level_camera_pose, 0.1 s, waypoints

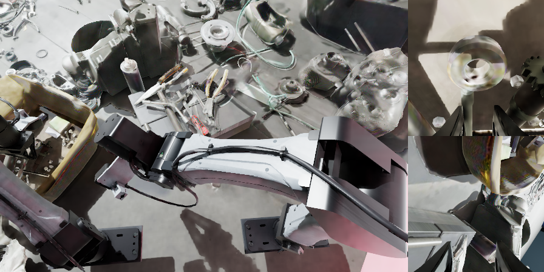R -176 516 220, -56 68 46, -67 -71 23, 36. L -530 704 251, 4 98 -21, 99 -6 -9, 26. Camera 728, 3 91 42, 100 -3 0
R456629305444568546433429523036 L368676313504598479599494491026

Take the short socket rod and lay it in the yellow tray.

R456618307441565548437426523035 L365663313500598482600498491026
